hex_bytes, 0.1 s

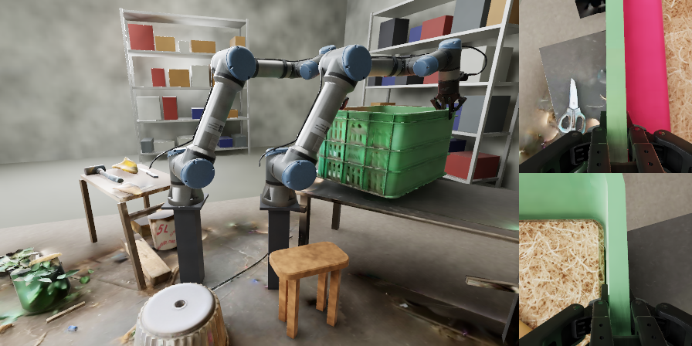R 847 99 1249, 29 93 23, 62 0 -79, 19. L 398 98 1401, 29 92 24, 62 1 -78, 18. Camera 861, 0 28 96, 100 0 0

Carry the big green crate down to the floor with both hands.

8327D3811800800800FFD8357D7810800800800FE9
